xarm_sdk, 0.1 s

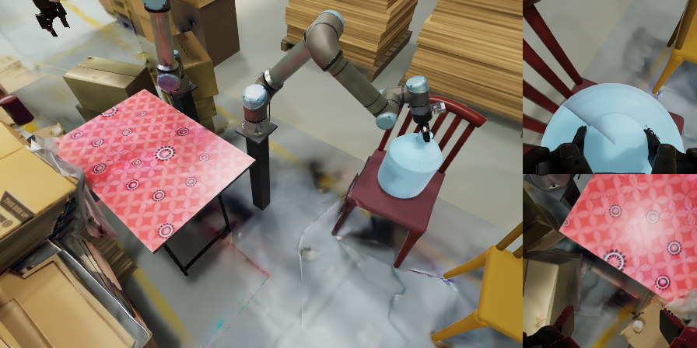R 383 -509 453, 1 -1 -100, 87 50 0, 87. L -372 1029 75, -22 42 -88, 89 46 -1, 60. Camera 836 1053 1059, -46 -40 -79, -62 78 -4
right.set_servo_cartesian([383.0, -509.5, 452.9, 179.9, 0.6, 119.8])
right.set_gripper_position(846)
left.set_servo_cartesian([-372.2, 1028.8, 75.3, -179.6, -28.1, 117.3])
left.set_gripper_position(587)

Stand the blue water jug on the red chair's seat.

right.set_servo_cartesian([383.1, -509.5, 452.8, 179.9, 0.6, 119.8])
right.set_gripper_position(847)
left.set_servo_cartesian([-373.6, 1032.0, 73.7, -179.8, -29.1, 117.4])
left.set_gripper_position(218)
